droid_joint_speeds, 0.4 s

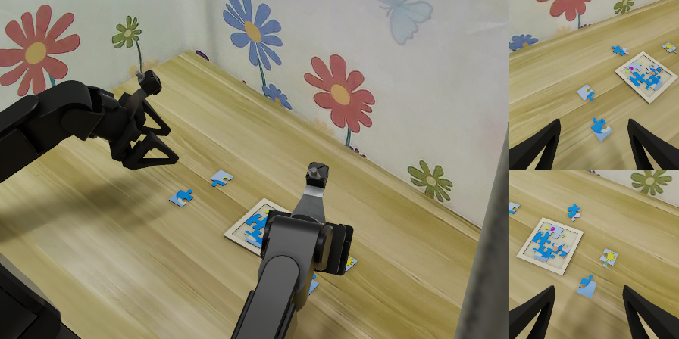R joints -23 24 22 -96 -34 6 64, 507 -158 113, 60 36 -71, 50 -87 -1, 70. L joints 16 -17 -12 99 26 -15 -58, 497 152 114, 70 -39 -60, -49 -87 -1, 69. Camera -126 -697 987, 52 54 -66, 72 -69 0

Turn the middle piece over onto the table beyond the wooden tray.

done
